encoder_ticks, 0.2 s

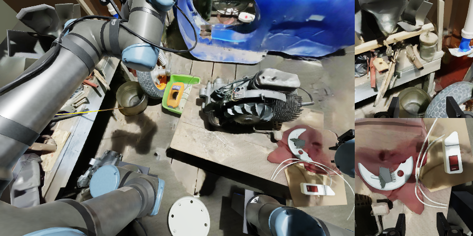R joints -99 -62 -136 -71 92 79, 257 -473 254, 1 1 -100, -100 -3 -1, 42. L joints -93 -83 -107 -57 137 -59, 502 343 488, 32 73 -61, 91 -41 -1, 62. Camera 76 -5 850, 35 18 -92, 21 -97 -11
922,1337,506,1242,3095,2950,42,993,1102,832,1395,3607,1377,62

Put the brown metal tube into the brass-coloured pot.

922,1337,506,1242,3095,2950,42,1076,926,849,1550,3668,1347,62
